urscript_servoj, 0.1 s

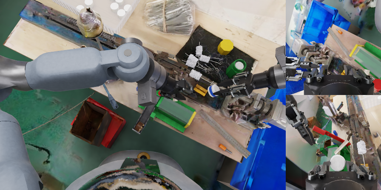R joints -116 -23 51 93 78 -7 -59, 375 -250 238, -5 74 -67, 83 -33 -44, 40. L joints -12 -58 55 -112 11 -8 53, 333 -149 263, -5 -65 -76, -9 76 -64, 41. Camera 116 -6 1044, 27 2 -96, 7 -100 0
servoj([-2.0232, -0.4042, 0.8814, 1.6182, 1.3592, -0.1300, -1.0242]) # right
rq_move(155) # right
servoj([-0.2130, -1.0119, 0.9522, -1.9494, 0.1835, -0.1465, 0.9196]) # left
rq_move(153) # left

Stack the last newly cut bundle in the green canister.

servoj([-2.0143, -0.4658, 0.8916, 1.5394, 1.3307, -0.1450, -1.0459]) # right
rq_move(181) # right
servoj([-0.2392, -0.9897, 0.9494, -2.0120, 0.1828, -0.1685, 1.0182]) # left
rq_move(151) # left
